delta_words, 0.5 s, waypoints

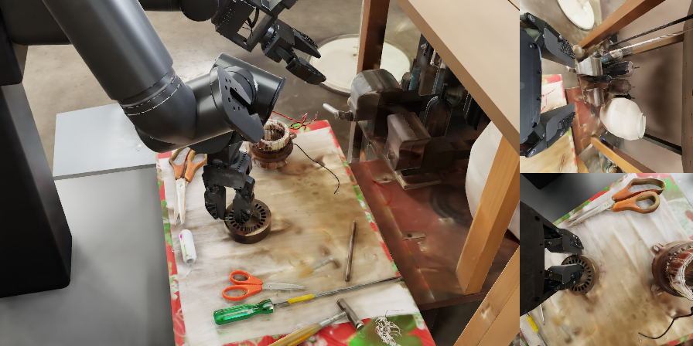R -60 900 839, 0 100 1, 96 0 -28, 22. L 149 740 1140, 81 58 5, 6 1 -100, 82. Camera 923, 0 68 73, 100 0 0

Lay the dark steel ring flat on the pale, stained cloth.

R right 1 down 5 away 1 tipaway 0 close 22
